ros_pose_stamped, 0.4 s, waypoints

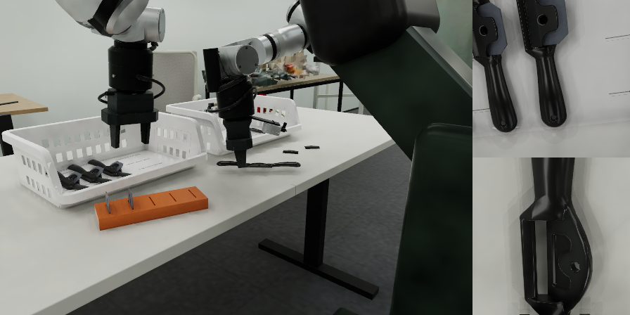R 204 3 26, -8 -6 -100, -69 72 2, 20. L 317 233 106, 11 3 -99, -10 -99 -4, 58. Camera -387 640 307, 66 -69 -30, -73 -69 0
right_pose: {position: {x: 0.2042, y: 0.0026, z: 0.0263}, orientation: {x: 0.374, y: -0.926, z: 0.011, w: 0.048}}
right_gripper: {position: 0.0202}
left_pose: {position: {x: 0.3172, y: 0.2328, z: 0.1060}, orientation: {x: -0.997, y: 0.053, z: -0.056, w: 0.017}}
left_gripper: {position: 0.0578}

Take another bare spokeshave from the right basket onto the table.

right_pose: {position: {x: 0.1958, y: 0.0192, z: 0.0255}, orientation: {x: 0.350, y: -0.935, z: 0.016, w: 0.047}}
right_gripper: {position: 0.0000}
left_pose: {position: {x: 0.3173, y: 0.2326, z: 0.1062}, orientation: {x: -0.997, y: 0.052, z: -0.056, w: 0.017}}
left_gripper: {position: 0.0581}
